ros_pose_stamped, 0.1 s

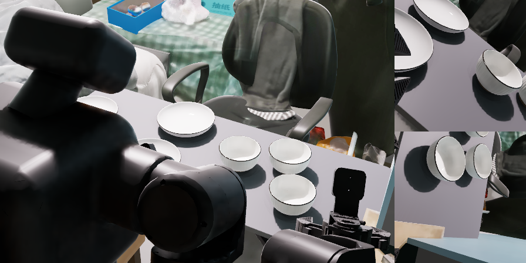R 371 -356 165, 78 19 -60, 25 -97 3, 108. L 423 109 79, 84 -2 -55, -43 -64 -64, 27. Camera -361 -437 883, 71 39 -58, 48 -88 0
right_pose: {position: {x: 0.3709, y: -0.3556, z: 0.1653}, orientation: {x: -0.886, y: -0.120, z: -0.446, w: 0.045}}
right_gripper: {position: 0.1078}
left_pose: {position: {x: 0.4233, y: 0.1089, z: 0.0795}, orientation: {x: -0.793, y: 0.379, z: -0.435, w: 0.194}}
left_gripper: {position: 0.0272}

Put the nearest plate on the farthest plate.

left_pose: {position: {x: 0.4264, y: 0.1092, z: 0.0774}, orientation: {x: -0.793, y: 0.379, z: -0.437, w: 0.192}}
left_gripper: {position: 0.0262}
